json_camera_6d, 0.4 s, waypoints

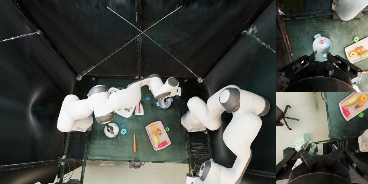R 358 581 1013, 1 35 94, 20 -92 34, 85. L 230 50 1287, 2 35 94, -10 93 -34, 36. Camera 1377, -1 -35 -94
{"right": {"position": [0.358, 0.581, 1.013], "rotation": [-0.980, -0.182, 0.081, 0.199, -0.921, 0.336], "gripper": 0.085}, "left": {"position": [0.230, 0.050, 1.287], "rotation": [0.994, 0.091, -0.054, -0.104, 0.933, -0.344], "gripper": 0.036}}

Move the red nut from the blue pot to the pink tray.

{"right": {"position": [0.358, 0.581, 1.013], "rotation": [-0.980, -0.182, 0.081, 0.199, -0.921, 0.336], "gripper": 0.085}, "left": {"position": [0.258, 0.079, 1.362], "rotation": [0.998, 0.051, -0.027, -0.058, 0.935, -0.349], "gripper": 0.036}}
